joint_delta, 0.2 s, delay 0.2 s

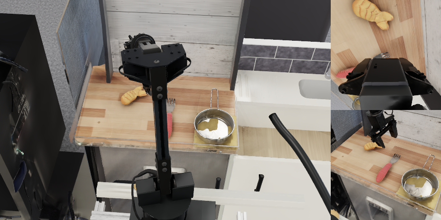R joints 15 14 21 -16 51 -46, 327 43 75, 15 -26 -95, 93 -29 23, 50. Camera -436 -39 854, 66 6 -75, 9 -100 0

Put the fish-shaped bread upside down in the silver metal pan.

R651564450381534363501
